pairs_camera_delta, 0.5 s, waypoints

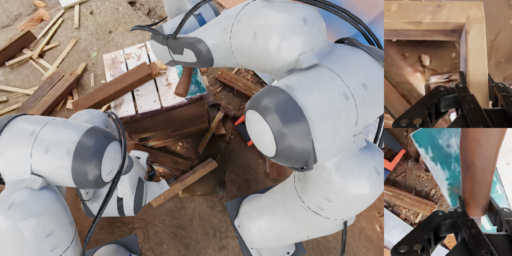R -12 -223 933, 6 34 94, -98 -16 12, 32. L -196 232 1074, 1 37 93, -83 52 -20, 26. Camera 1187, 0 -32 -95

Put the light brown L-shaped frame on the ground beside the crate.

R: position x=+112 y=-9 z=-64 rotation rx=+1.9 ry=-2.7 rz=-7.3 grip=-32 | L: position x=-83 y=-8 z=-109 rotation rx=-9.7 ry=+7.7 rz=+3.6 grip=-26
